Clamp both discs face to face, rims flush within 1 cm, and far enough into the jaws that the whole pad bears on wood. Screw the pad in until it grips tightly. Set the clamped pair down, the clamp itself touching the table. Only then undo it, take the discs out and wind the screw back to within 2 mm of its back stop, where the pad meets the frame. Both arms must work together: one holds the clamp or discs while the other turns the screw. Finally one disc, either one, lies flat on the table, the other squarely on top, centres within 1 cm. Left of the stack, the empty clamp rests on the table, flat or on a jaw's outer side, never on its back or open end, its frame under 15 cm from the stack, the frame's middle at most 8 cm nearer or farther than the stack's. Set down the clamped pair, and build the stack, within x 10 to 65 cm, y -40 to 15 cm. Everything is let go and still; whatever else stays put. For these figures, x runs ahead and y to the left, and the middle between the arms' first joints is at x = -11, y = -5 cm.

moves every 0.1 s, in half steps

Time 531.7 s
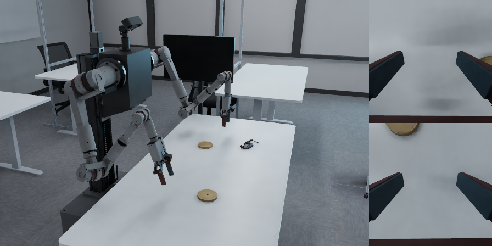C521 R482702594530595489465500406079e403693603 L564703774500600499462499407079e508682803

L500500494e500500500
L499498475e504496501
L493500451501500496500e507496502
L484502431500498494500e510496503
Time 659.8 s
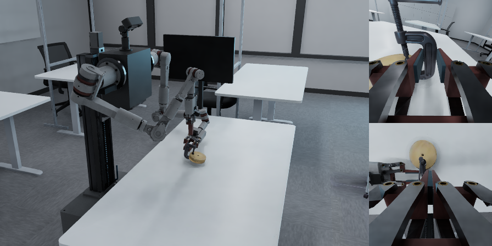C521 R507680681500600499465499406000e467662639 L502704688463514408408480534021e467698822

R500512500 L500508500
R500510500 L500508500
R500506500 L500506500
R501506502 L500504500
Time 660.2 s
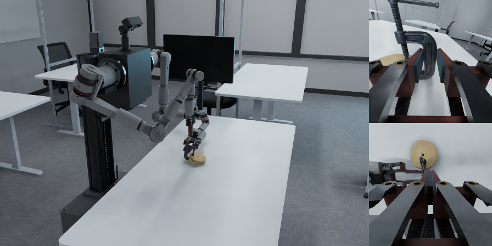C521 R507682682500600499465500406000e466663638 L502706688463514408408480534021e467698822

R501508502 L500504500
R498508501 L500504500
R500506500 L500504500
R500506500
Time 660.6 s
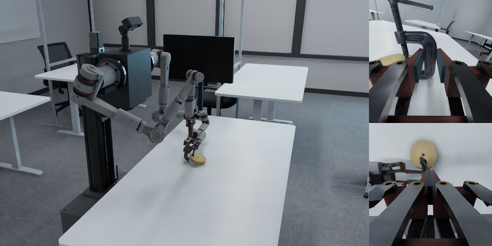C521 R507683682500600500465500406000e465664638 L502707688463514408408481534021e467698821

R500506500 L500502500
R500506500 L500504500
R500504500
R500504500 L500502500
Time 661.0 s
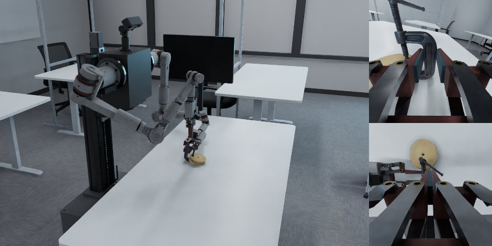C521 R507684682500600499465500406000e465665638 L502707688463514408408482534021e467698821

R500504500 L500502500
R500504500 L500502500
R500504500 L500504500
R500506500
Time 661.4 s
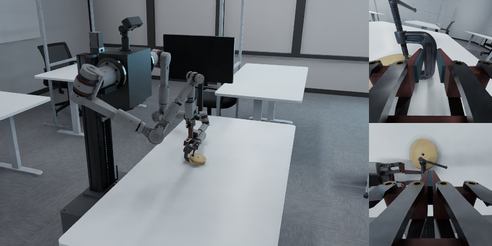C521 R507685682500600499465500406000e465665637 L502707688463514408408482534021e467698821

R500506500e503498490 L500502500
R500504500e503498490 L500502500
R499504498 L500504500
hold
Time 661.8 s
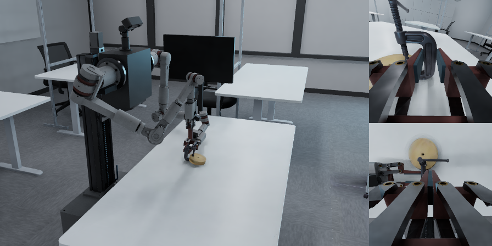C521 R507686682500600499465500406000e464665636 L502707688463513408408482534021e467698821

hold
hold
L500502500501498502514
L500502500501498502514
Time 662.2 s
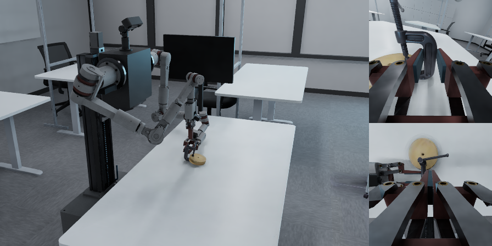C521 R507686682500600499465500406000e464665636 L501707688463513408408480534026e466698821

L500502500500500500511
hold
hold
hold
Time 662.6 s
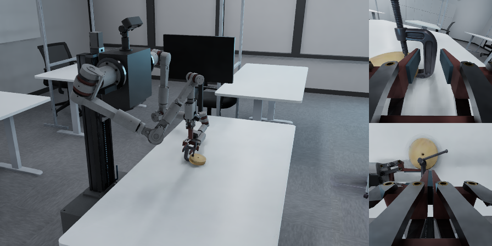C521 R507686682500600499465500406000e464665636 L501708688464513408408480533033e466698821

hold
hold
hold
hold
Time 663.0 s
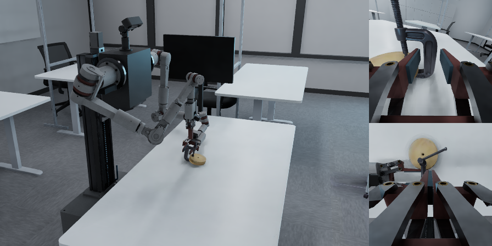C521 R507686682500600499465500406000e464665636 L501708688464513408408480534033e466698821

hold
hold
hold
hold
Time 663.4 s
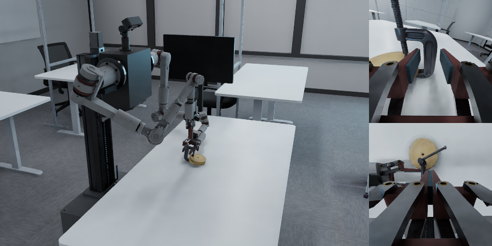C521 R507686682500600499465500406000e464665636 L501708688464513408408480534033e466698821

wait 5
L500492500
L502484499
L502490499
hold
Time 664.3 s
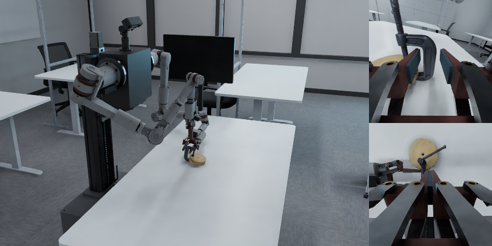C521 R507686682500600499465500406000e464665636 L502706688464513408408480533033e466698821

hold
hold
R499512498
R500524494
R498518494
